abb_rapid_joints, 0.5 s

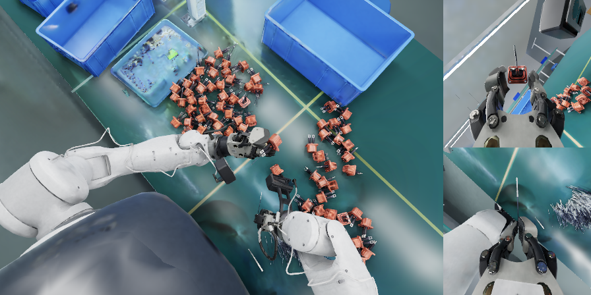R joints 0 -41 -6 -116 19 27 65, 287 -76 199, -17 38 -91, 54 -74 -40, 1. L joints 79 -69 -58 -87 120 28 41, 431 50 301, 55 -65 53, -1 -64 -77, 42. Camera 203 -10 1034, 17 19 -97, 74 -68 0
T_ROB_R: MoveAbsJ [0.0,-40.7,-5.8,-116.2,19.3,26.5,64.9], vmax, fine, tool0;
T_ROB_R: g_MoveTo 0.6;
T_ROB_L: MoveAbsJ [78.8,-69.0,-58.3,-87.3,120.2,27.6,41.4], vmax, fine, tool0;
T_ROB_L: g_MoveTo 41.9;

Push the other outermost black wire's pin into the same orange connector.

T_ROB_R: MoveAbsJ [-1.9,-38.8,7.7,-112.1,38.8,34.6,61.5], vmax, fine, tool0;
T_ROB_R: g_MoveTo 0.0;
T_ROB_L: g_MoveTo 0.0;
